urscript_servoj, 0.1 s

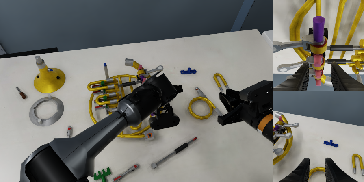R joints -22 59 -15 -76 -36 55, 286 -273 201, 88 24 -41, 27 -96 0, 21. L joints -52 120 -108 26 63 114, 361 -69 140, 51 3 -86, -5 100 1, 30. Camera -5 37 736, 54 -9 -83, -17 -99 0
servoj([-0.3847, 1.0275, -0.2695, -1.3185, -0.6262, 0.9634]) # right
rq_move(202) # right
servoj([-0.9092, 2.1022, -1.8778, 0.4454, 1.1007, 1.9980]) # left
rq_move(179) # left

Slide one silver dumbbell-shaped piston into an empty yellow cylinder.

rq_move(201) # right
servoj([-0.9077, 2.0961, -1.8794, 0.4304, 1.1025, 1.9971]) # left
rq_move(178) # left
